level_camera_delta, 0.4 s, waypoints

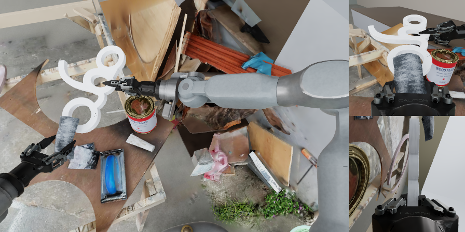R -225 589 448, -98 9 19, -14 -96 -23, 20. L -334 617 260, 30 47 83, 95 -5 -31, 65. Camera 798, 0 87 49, 100 0 0

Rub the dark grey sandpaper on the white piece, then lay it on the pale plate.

R500499502500501500480 L504503504500500500460
